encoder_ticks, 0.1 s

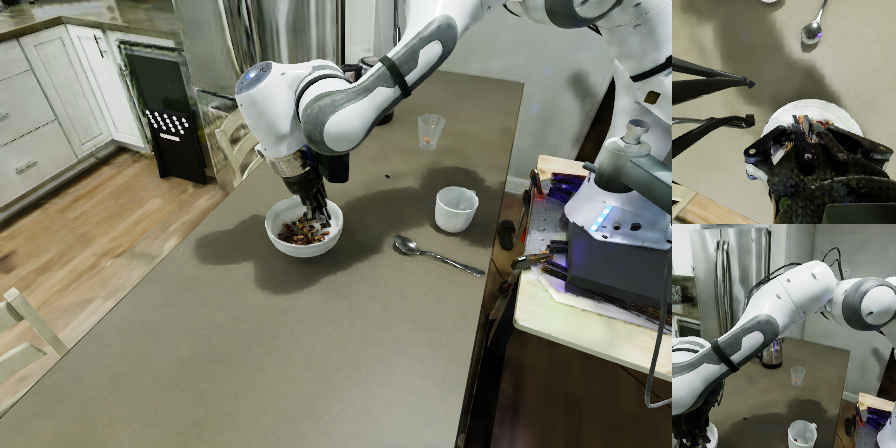R joints 26 45 10 -78 -12 105 19, 551 341 58, -23 -24 -94, -37 92 -14, 15. Camera 264 915 620, 31 -68 -67, -91 -41 0
2341,2561,2165,1159,1917,3244,2261,15

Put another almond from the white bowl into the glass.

2359,2664,2166,1321,1922,3093,2229,16
